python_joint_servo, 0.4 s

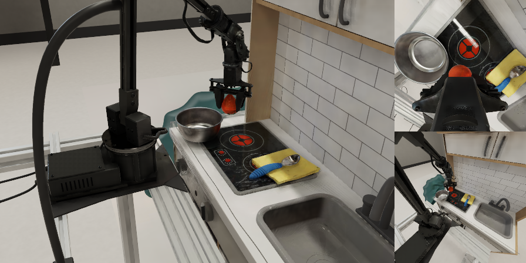R joints 25 6 30 2 54 -23, 250 119 106, 0 0 -100, 73 -68 0, 39. Camera -88 -635 483, 28 83 -48, 94 -33 -1
arm.servo_j([0.442, 0.105, 0.522, 0.026, 0.938, -0.394])
arm.gripper.move(0.039)

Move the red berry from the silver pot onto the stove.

arm.servo_j([0.258, 0.263, 0.394, 0.028, 0.908, -0.553])
arm.gripper.move(0.000)
